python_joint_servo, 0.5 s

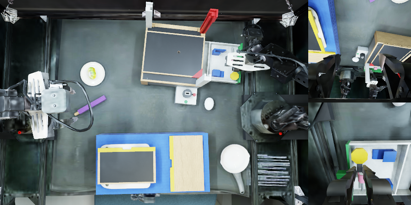R joints -56 -14 50 -2 51 43, 192 -338 68, 7 -1 -100, 11 99 -1, 11. L joints 6 -37 27 0 71 -2, 30 214 292, 6 -49 -87, 99 13 0, 64. Camera -4 5 848, 8 -2 -100, 0 -100 2
right.servo_j([-0.978, -0.245, 0.880, -0.040, 0.886, 0.747])
right.gripper.move(0.011)
left.servo_j([0.106, -0.653, 0.466, 0.006, 1.242, -0.033])
left.gripper.move(0.064)

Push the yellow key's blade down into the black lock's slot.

right.servo_j([-0.978, -0.254, 0.867, -0.044, 0.883, 0.750])
right.gripper.move(0.000)
